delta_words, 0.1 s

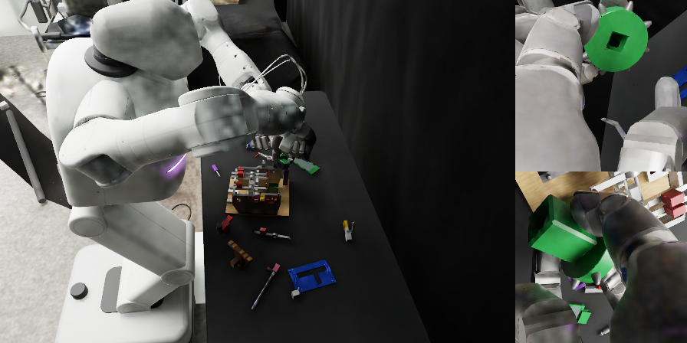R 77 804 787, -25 92 -31, -84 -36 -40, 19, tips -43 -81 195, -42 -108 196, -24 -78 97, -5 -82 91, 16 -87 80. L 46 808 836, -2 -10 -100, 9 99 -10, 56, tips -51 63 200, -50 129 200, -25 77 99, -5 79 94, 14 83 85. Camera 1058, 0 73 69, 100 0 0

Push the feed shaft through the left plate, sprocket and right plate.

R right 0 tipaway 0 close 19 L left 2 away 4 tipaway 0 open 3t500500500i500500500
